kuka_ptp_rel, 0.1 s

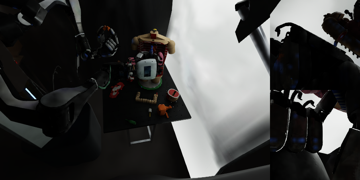R joints -22 -76 58 71 76 -50, 548 -31 236, 47 73 49, -85 53 2, 14, tips 52 98 72, 53 59 76, 28 80 14, 41 79 -2, 54 79 -14. L joints 61 -68 51 164 91 90, 363 159 293, 37 42 83, 80 -60 -5, 31, tips 39 -102 74, 39 -44 76, 23 -73 15, 37 -72 0, 52 -72 -12. Camera 352 -564 630, 14 64 -76, 97 -23 -2

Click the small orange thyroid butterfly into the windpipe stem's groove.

R: PTP_REL {A1 0.13, A2 -0.40, A3 0.46, A4 0.05, A5 -0.12, A6 -0.05}
R: GRIP(0.0)
L: GRIP(14.9)
